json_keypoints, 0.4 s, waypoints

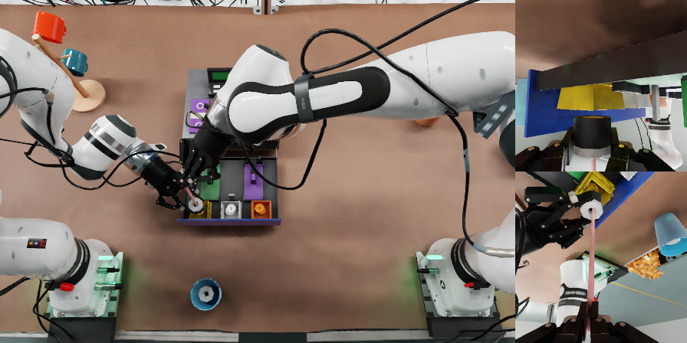R 160 199 289, -48 56 -67, -77 -64 2, 7. L 156 208 95, -59 -76 -27, 79 -62 1, 40. Camera -99 22 1033, 36 1 -93, 0 -100 -1
{"right": {"points": [217.9, 131.6, 369.5, 170.2, 207.9, 288.9, 149.5, 190.7, 289.4]}, "left": {"points": [226.6, 298.9, 128.0, 179.1, 189.5, 95.4, 132.3, 226.2, 94.8]}}

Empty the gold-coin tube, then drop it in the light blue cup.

{"right": {"points": [215.4, 131.0, 348.5, 166.3, 206.3, 268.4, 150.9, 193.6, 268.4]}, "left": {"points": [226.6, 298.9, 127.8, 163.4, 201.7, 95.2, 147.7, 214.0, 95.0]}}
